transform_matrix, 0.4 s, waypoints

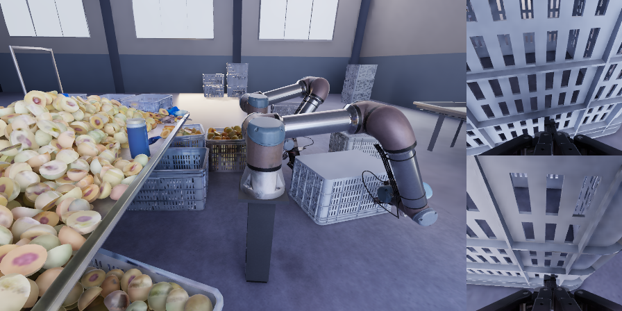R -295 -391 125, -21 49 -85, 92 39 0, 1. L -669 -118 101, 9 -72 -68, -99 -13 0, 0. Camera 62 991 804, 5 -92 -38, -100 -6 1
right matrix: -0.329 0.922 -0.206 -0.295 0.780 0.388 0.491 -0.391 0.532 0.001 -0.847 0.125; gripper: 0.001
left matrix: 0.087 -0.992 0.094 -0.669 -0.678 -0.128 -0.724 -0.118 0.730 -0.001 -0.683 0.101; gripper: 0.000

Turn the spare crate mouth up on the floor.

right matrix: -0.225 0.932 -0.283 -0.391 0.776 0.347 0.527 -0.447 0.590 -0.101 -0.801 0.182; gripper: 0.000
left matrix: 0.163 -0.962 0.220 -0.615 -0.594 -0.274 -0.756 -0.087 0.788 -0.007 -0.616 0.044; gripper: 0.054
